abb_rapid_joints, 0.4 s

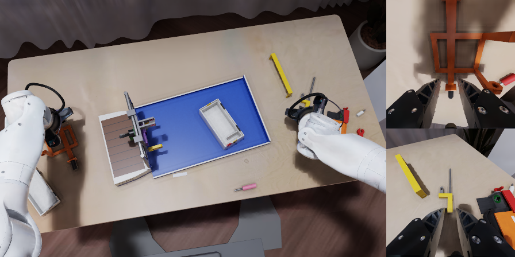R joints -19 -28 -18 -89 122 -2 -44, 493 -397 26, 55 -28 -79, -46 -89 -1, 23. L joints 30 -51 -21 -43 73 -54 -33, 569 396 29, 24 8 -97, -32 95 -1, 31. Camera 172 15 999, 31 -4 -95, -14 -99 0
T_ROB_R: MoveAbsJ [-19.5,-27.9,-18.3,-89.2,122.3,-2.2,-44.4], vmax, fine, tool0;
T_ROB_R: g_MoveTo 23.0;
T_ROB_L: MoveAbsJ [29.9,-51.1,-20.7,-42.8,72.8,-53.7,-33.2], vmax, fine, tool0;
T_ROB_L: g_MoveTo 30.9;

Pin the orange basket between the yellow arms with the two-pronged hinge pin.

T_ROB_R: MoveAbsJ [-20.5,-29.7,-18.3,-85.7,122.7,-2.1,-42.5], vmax, fine, tool0;
T_ROB_R: g_MoveTo 22.4;
T_ROB_L: MoveAbsJ [27.2,-52.9,-12.5,-38.2,70.9,-51.5,-28.2], vmax, fine, tool0;
T_ROB_L: g_MoveTo 31.9;
